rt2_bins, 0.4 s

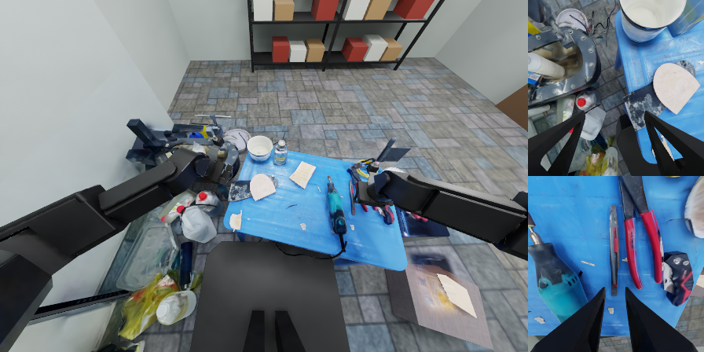R 414 -328 49, 7 -1 -100, -19 -98 0, 29. L 509 190 96, 38 -19 -91, -42 -91 1, 86. Base. Camera 218 25 568, 50 0 -87, 1 -100 0

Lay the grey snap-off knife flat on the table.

0 128 128 128 128 128 128 183 127 141 129 129 127 130 32 128 128 128
